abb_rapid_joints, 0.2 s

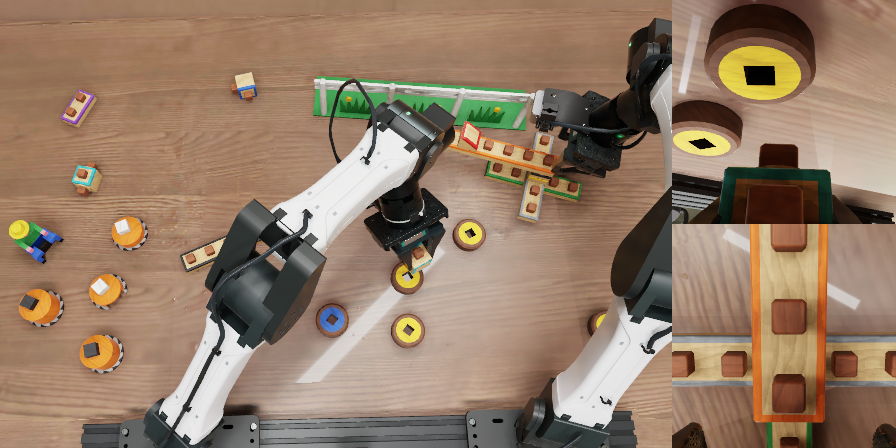R joints -16 120 106 -78 -18 -88, 403 -315 120, 7 25 -96, 95 -31 -1, 58. L joints -43 133 115 -83 29 -67, 249 -86 90, -46 -26 -85, 47 -88 2, 31. Camera 20 38 903, 33 -1 -94, -2 -100 0
T_ROB_R: MoveAbsJ [-15.9,120.4,105.8,-77.6,-17.6,-88.5], vmax, fine, tool0;
T_ROB_R: g_MoveTo 57.7;
T_ROB_L: MoveAbsJ [-42.7,133.1,114.8,-83.2,28.8,-67.3], vmax, fine, tool0;
T_ROB_L: g_MoveTo 30.9;

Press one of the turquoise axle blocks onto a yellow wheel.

T_ROB_R: g_MoveTo 57.9;
T_ROB_L: MoveAbsJ [-43.3,135.4,114.3,-82.8,29.2,-68.5], vmax, fine, tool0;
T_ROB_L: g_MoveTo 0.0;
